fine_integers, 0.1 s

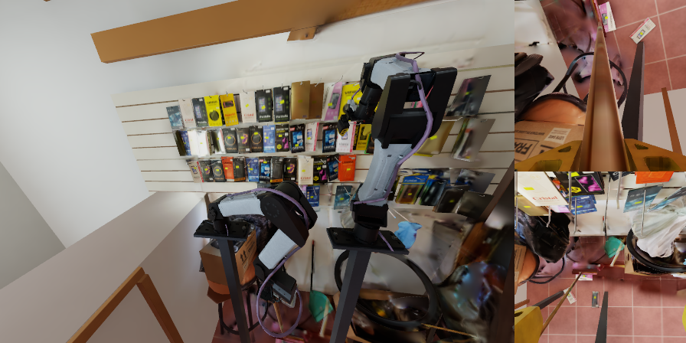R 277 -286 571, 49 2 -87, 2 -100 -1, 82. L -52 61 1, 23 -7 -97, -93 27 -24, 22. Camera -416 12 672, 91 18 -36, 16 -98 -7
27729,-28641,57072,-30211,-314,-8001,8238,-5234,6080,54,-17904,23878,-2931,2193

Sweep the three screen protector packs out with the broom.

27726,-28636,57075,-30214,-295,-7992,8338,-9206,9568,295,-18207,23845,-54,0
